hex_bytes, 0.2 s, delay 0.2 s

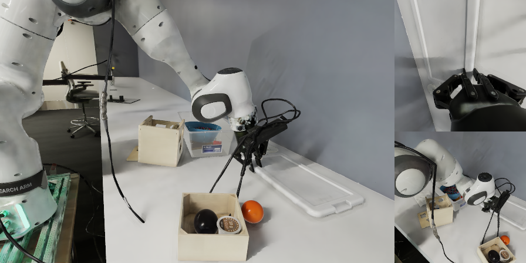R 211 342 655, 35 93 15, -85 38 -36, 27. Camera 366, 1 32 95, 100 -3 0

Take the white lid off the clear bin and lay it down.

800802804800800800FF6
